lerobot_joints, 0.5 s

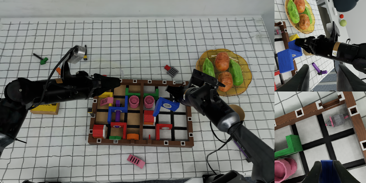R joints 26 81 -55 -12 44 55, 308 -186 153, 44 4 -90, -35 -91 -21, 11. L joints -15 72 -69 -65 58 12, 261 44 355, 29 -88 -38, -29 -46 84, 27. Camera 0 -2 866, 42 -3 -91, -4 -100 2
{"right_j1.pos": 25.7, "right_j2.pos": 80.5, "right_j3.pos": -54.7, "right_j4.pos": -11.5, "right_j5.pos": 43.5, "right_j6.pos": 55.3, "right_grip.pos": 11, "left_j1.pos": -14.6, "left_j2.pos": 72.3, "left_j3.pos": -68.6, "left_j4.pos": -65.4, "left_j5.pos": 58.2, "left_j6.pos": 12.0, "left_grip.pos": 27}

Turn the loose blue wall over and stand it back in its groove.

{"right_j1.pos": 16.1, "right_j2.pos": 70.1, "right_j3.pos": -55.1, "right_j4.pos": 13.0, "right_j5.pos": 51.2, "right_j6.pos": 67.1, "right_grip.pos": 0, "left_j1.pos": -22.2, "left_j2.pos": 83.0, "left_j3.pos": -78.1, "left_j4.pos": -88.3, "left_j5.pos": 60.9, "left_j6.pos": 14.8, "left_grip.pos": 27}
